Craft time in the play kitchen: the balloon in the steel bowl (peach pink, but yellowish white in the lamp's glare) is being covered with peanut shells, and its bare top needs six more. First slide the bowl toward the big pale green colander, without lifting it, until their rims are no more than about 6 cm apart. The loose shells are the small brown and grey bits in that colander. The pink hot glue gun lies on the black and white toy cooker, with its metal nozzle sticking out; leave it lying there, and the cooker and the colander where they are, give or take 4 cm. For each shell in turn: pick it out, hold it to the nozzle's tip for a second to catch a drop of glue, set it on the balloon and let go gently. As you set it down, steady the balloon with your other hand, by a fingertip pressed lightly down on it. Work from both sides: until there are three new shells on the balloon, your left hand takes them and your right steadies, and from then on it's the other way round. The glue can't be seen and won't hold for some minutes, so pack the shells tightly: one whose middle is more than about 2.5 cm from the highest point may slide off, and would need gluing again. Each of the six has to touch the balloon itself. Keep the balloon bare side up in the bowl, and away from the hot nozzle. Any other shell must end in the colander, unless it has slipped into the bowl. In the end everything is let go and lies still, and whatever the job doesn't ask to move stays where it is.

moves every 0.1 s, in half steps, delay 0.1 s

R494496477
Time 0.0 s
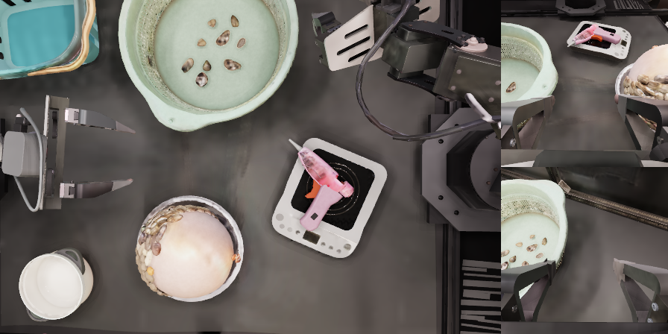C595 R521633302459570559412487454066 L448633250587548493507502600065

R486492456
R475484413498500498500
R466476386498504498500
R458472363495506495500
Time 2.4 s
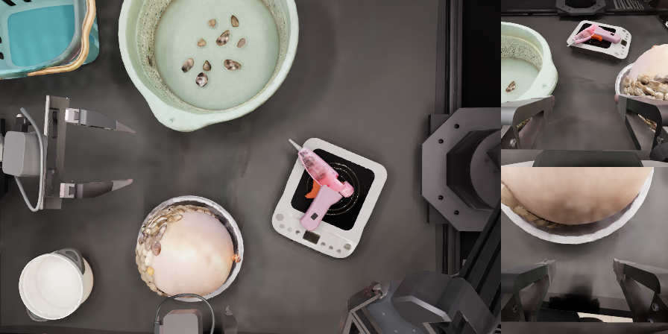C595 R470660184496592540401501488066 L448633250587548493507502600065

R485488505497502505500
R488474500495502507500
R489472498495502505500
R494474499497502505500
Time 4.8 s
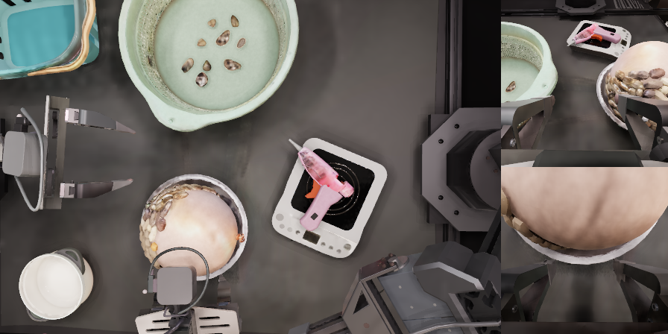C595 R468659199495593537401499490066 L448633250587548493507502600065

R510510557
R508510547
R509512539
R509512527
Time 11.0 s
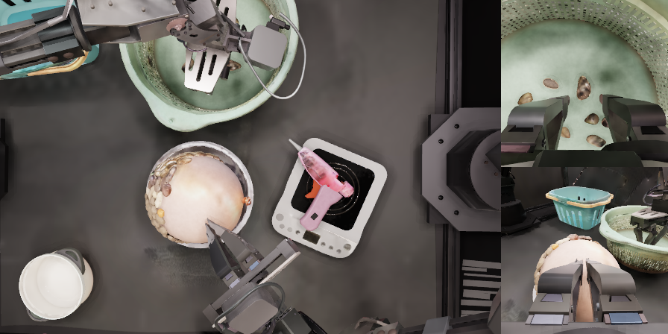C595 R476632227434522572427501432002 L480661290515599494525502597032

L498520502
L498524500
L496524501
L496528501
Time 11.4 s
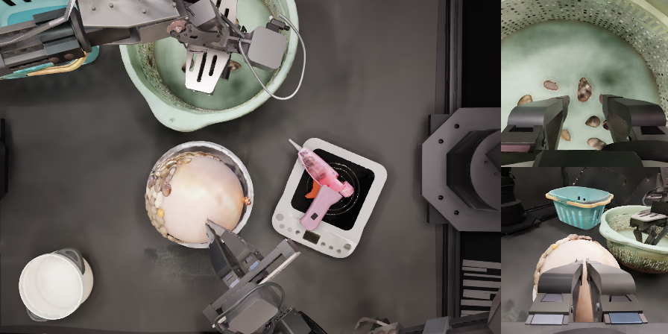C595 R476632227434522572427501432002 L480662290517598494525501597032

L496532501
L496536501
L496538501
L494542499
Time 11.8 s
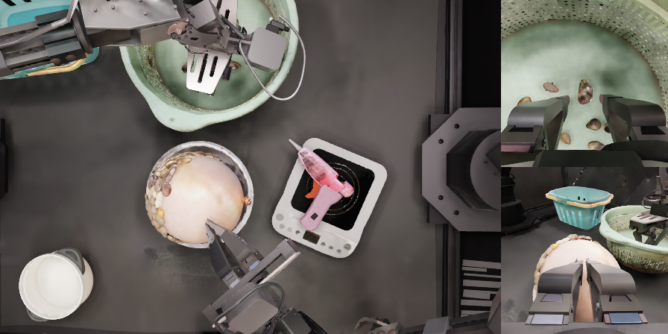C595 R476632227434522572427501432002 L480663290517598495525501597032

L494540499
L494538501
L492540501
L492540499
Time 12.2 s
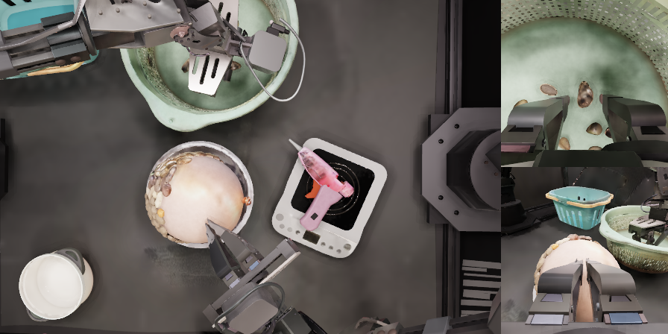C595 R476632227434522572427501432002 L480666290517598495526501597032

L492538499
L493536497
L493530497
L491528497
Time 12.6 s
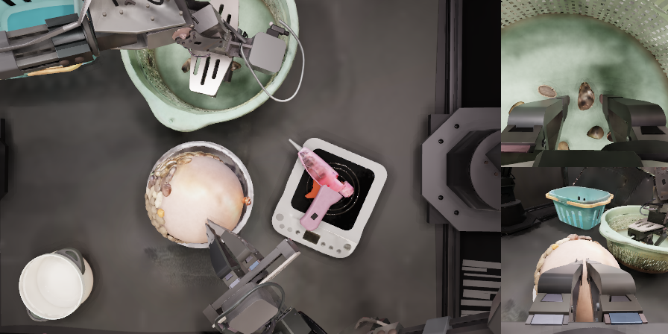C595 R476632227434522572427501432002 L480668291517598495525501597032

L493526497
L494526499
L496524499
L494526499
L494524499
L493526497
L493526497499500504477
L493526497499500504477
L493526495499500504487
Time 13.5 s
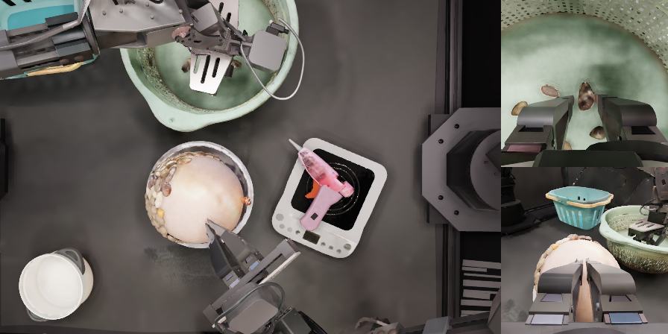C595 R476632227434522572427501432002 L480668292518598495525500597018

L492522491499502506495
L492524491499502506495
L492522491499502506495
L492524491499502506504
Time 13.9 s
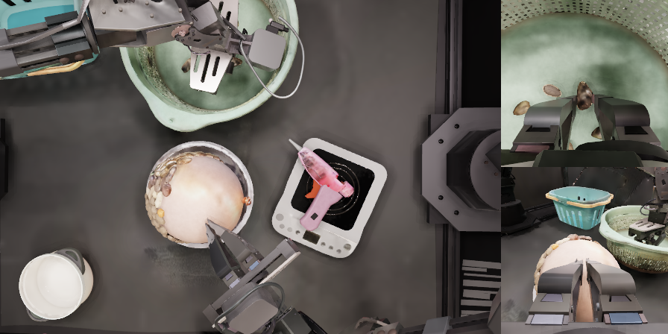C595 R476632227434522572427501432002 L480668292518598495525500597015

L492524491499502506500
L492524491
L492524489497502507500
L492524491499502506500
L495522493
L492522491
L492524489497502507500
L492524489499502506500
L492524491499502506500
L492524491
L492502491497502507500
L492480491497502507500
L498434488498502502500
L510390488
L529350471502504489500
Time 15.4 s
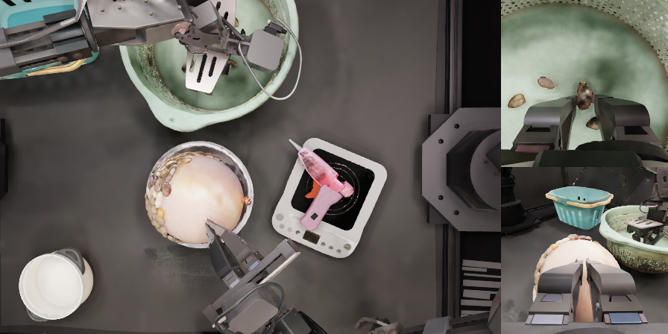C595 R476632227434522572427501432002 L478665291513599493526503597015

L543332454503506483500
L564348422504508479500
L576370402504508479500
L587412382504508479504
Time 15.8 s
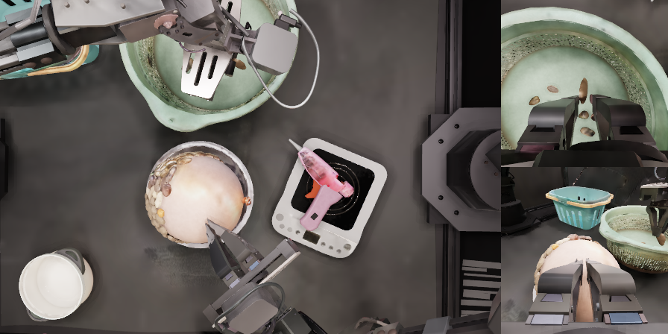C595 R476632227434522572427501432002 L485642284520598494528500596010

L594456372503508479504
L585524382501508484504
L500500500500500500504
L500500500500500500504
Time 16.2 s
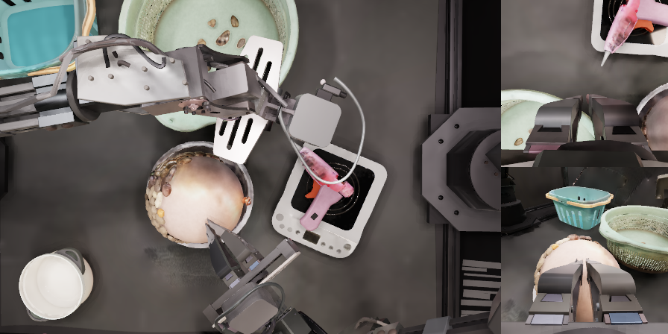C595 R476632227434522572427501432002 L499637264529596494533496594002

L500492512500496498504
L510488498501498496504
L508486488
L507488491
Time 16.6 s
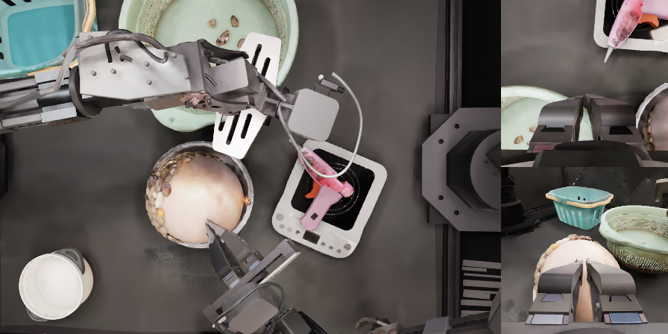C595 R476632227434522572427501432002 L498638267528596494532497595000

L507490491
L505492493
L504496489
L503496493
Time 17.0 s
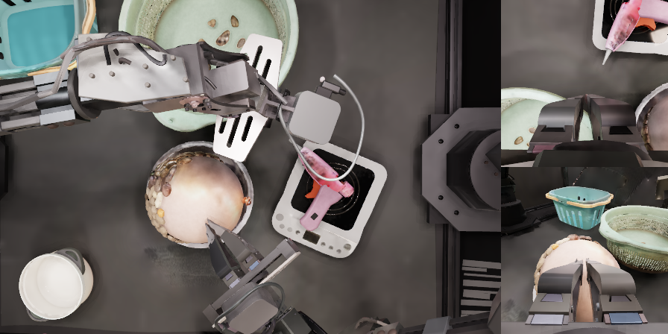C595 R476632227434522572427501432002 L498637266529596494532496595000

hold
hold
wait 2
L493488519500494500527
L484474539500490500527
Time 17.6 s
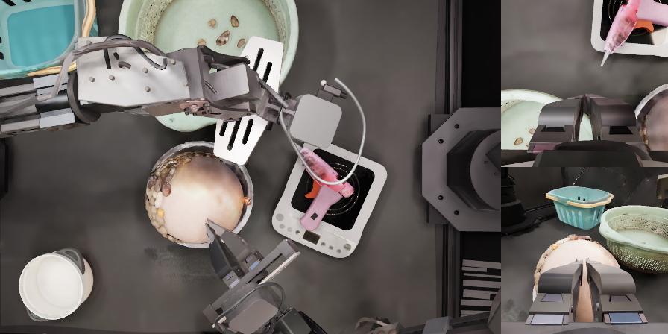C595 R476632227434522572427501432002 L499636265529596494532496595004

L470480586499458504518
L456488631497426507500
L449516653495402509500
L447544651493390509500
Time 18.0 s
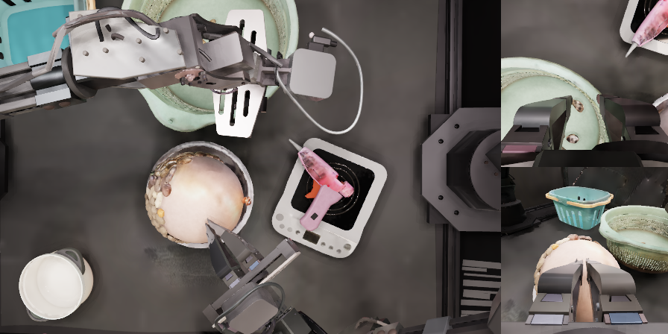C595 R476632227434522572427501432002 L494637278525597501502498600026

L455586615494400511500
L466620583492414512500
L478614546495448509500
L486592525499476504500
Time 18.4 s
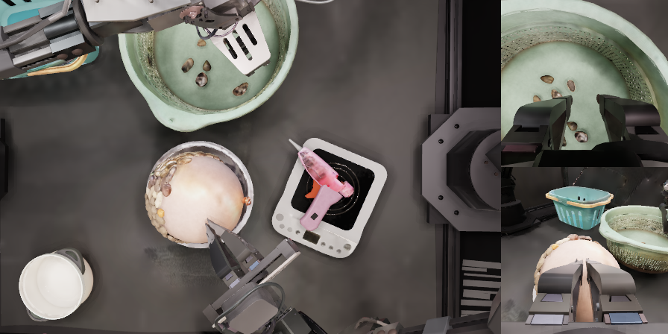C595 R476632227434522572427501432002 L488650296516598510445501583026

L492552514500492502500
L491528508
L491512510
L489512508
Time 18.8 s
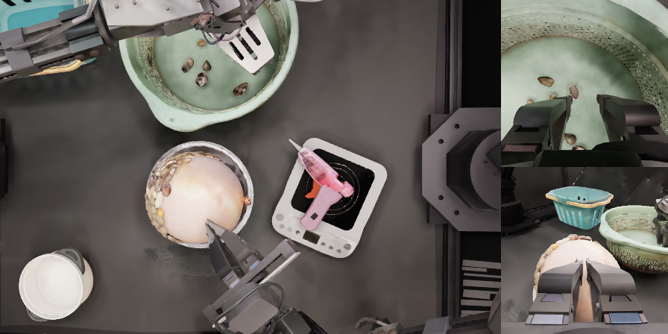C595 R476632227434522572427501432002 L488658297515598510440501580026

L491508508
L491510508
L493506507
L495504505
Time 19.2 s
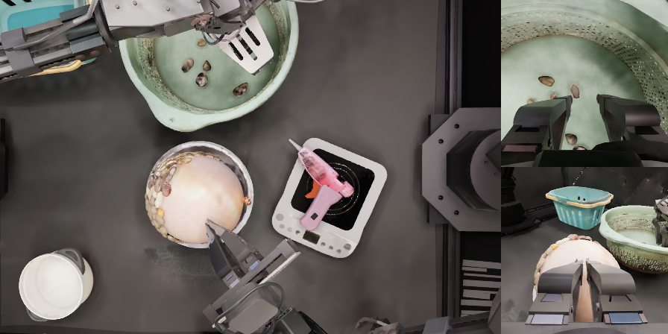C595 R476632227434522572427501432002 L487659297514598510440500580026

L497502505
hold
hold
hold
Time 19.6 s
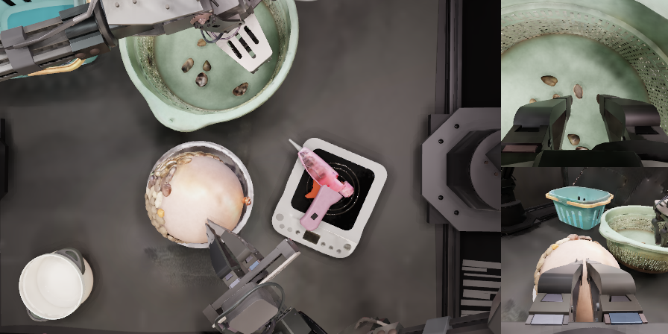C595 R476632227434522572427501432002 L486659298514598511439500579026

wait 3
L497502505
L493504507498500502500
L489506508
L491504510498500502500
L495510505
L498512500
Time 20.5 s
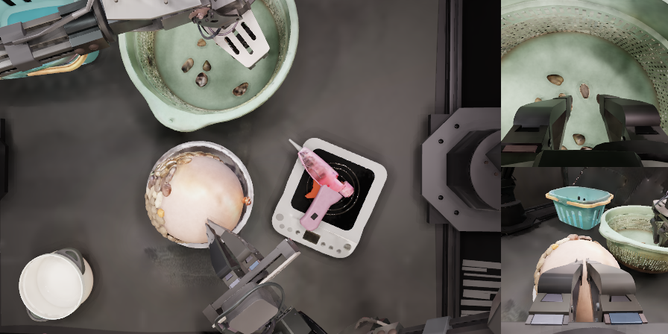C595 R476632227434522572427501432002 L485660300512599510438500579026

L500514498
L500518498
L500518498
L502516498
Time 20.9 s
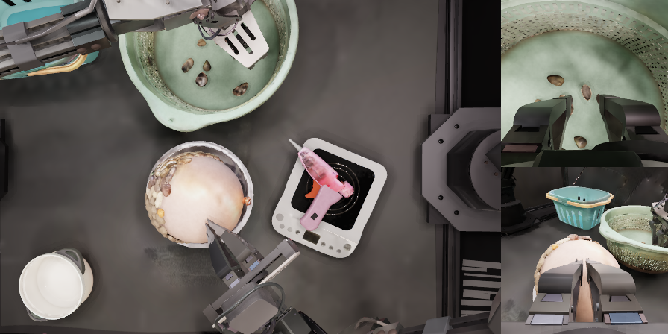C595 R476632227434522572427501432002 L485662300512599510438500579026

L500516500
L502518498
L502516498
L502516498
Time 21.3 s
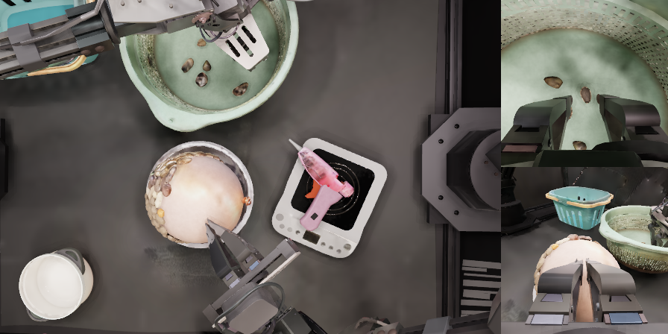C595 R476632227434522572427501432002 L485665300512599510438500579026

L500516498
L500516498
L500514500
L500512500
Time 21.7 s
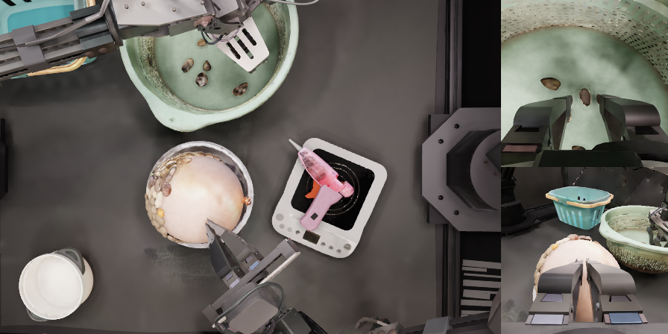C595 R476632227434522572427501432002 L485667300512599510439500579026

L498510500
hold
hold
L500504498
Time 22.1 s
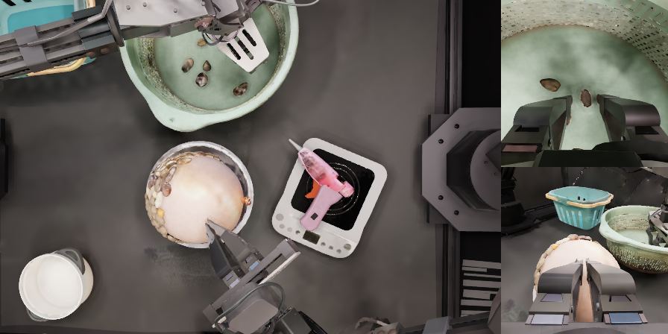C595 R476632227434522572427501432002 L485668300512599510439500579026

hold
L500502498500500500480
L500502498500500500480
L502500498500500500490
L503500493
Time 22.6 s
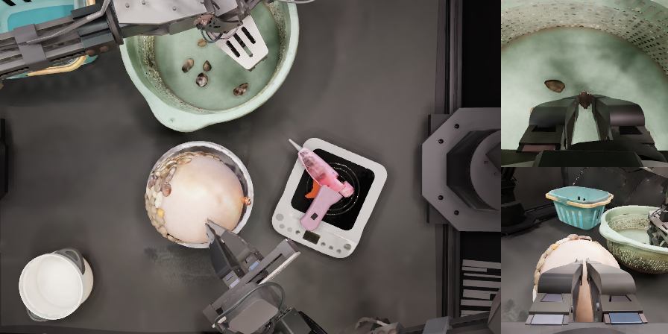C595 R476632227434522572427501432002 L484668301512599510438499579009

L503502493
L503502493
L503504493
L503502493
L503502493
L501502494
L501502494
L503502493
L501504494
L501502494
L501502494
L503504493
L503502493
L503478493498502500495
L503456493498502500504
L508410488502508498500
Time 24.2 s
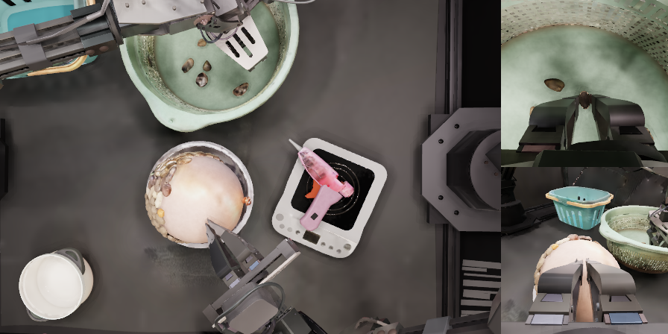C595 R476632227434522572427501432002 L484668300511599510438499579009

L514368485505518493500
L531338458508536486500
L545330431509552482500
L560356390511566480500
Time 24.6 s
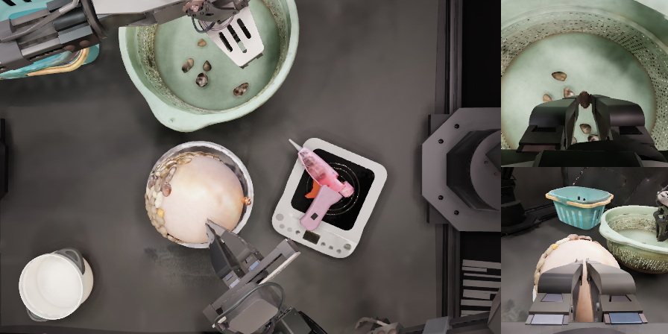C595 R476632227434522572427501432002 L485652298513599510450498587009

L569380368510574478500
L574422353508574478500
L576450349506574479500
L569502358505566481500
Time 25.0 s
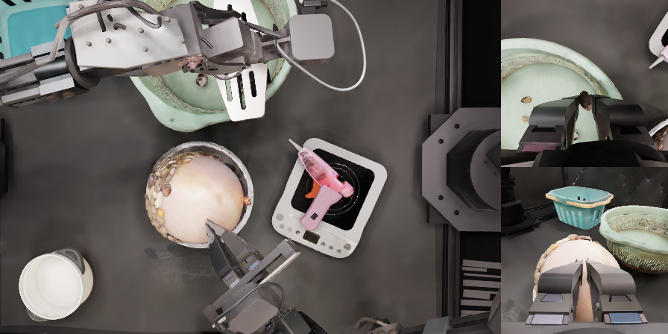C595 R476632227434522572427501432002 L496637278526596505492496600009

L563546369502558486500
L542580412499536494500
L523594445498518502500
L510570476498508502500
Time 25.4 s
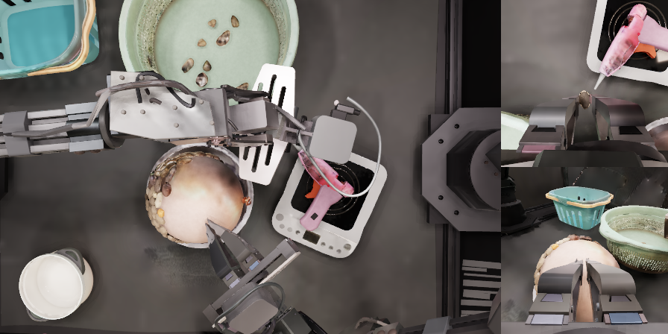C595 R476632227434522572427501432002 L505646259534594497523495597009

L504548487
L503520491
L503506491
L501500492
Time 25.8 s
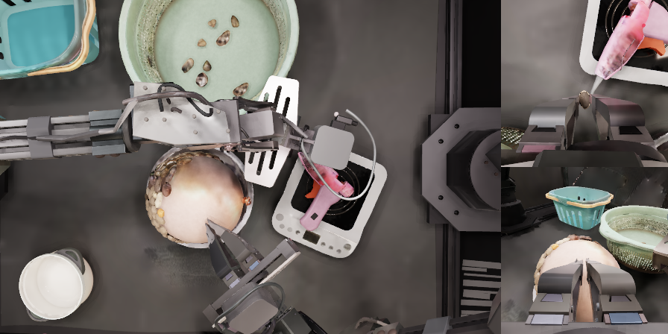C595 R476632227434522572427501432002 L506654258532595496524495597009

L501498492
L503498491
L501498494
L503494493
L503494493
L501498496
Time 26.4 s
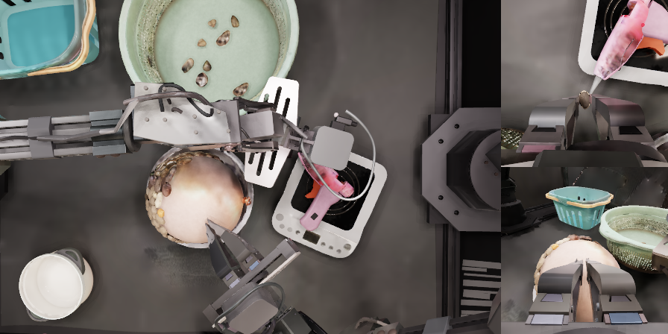C595 R476632227434522572427501432002 L506654257532595496525496597009

L502496498
L502496500
hold
hold
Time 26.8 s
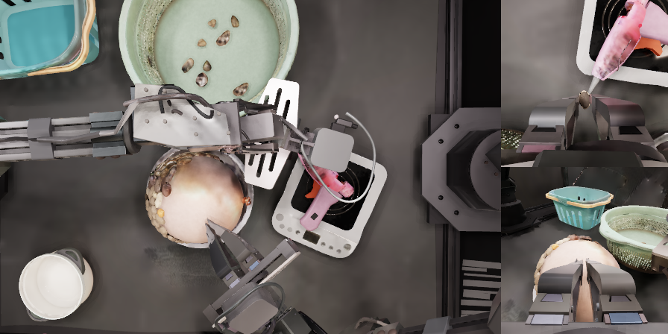C595 R476632227434522572427501432002 L506654257532595496525496597009

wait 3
R502502500 L501504496
R504506499 L501508492500500502500
R504510501 L501514494
R502516500 L502514498
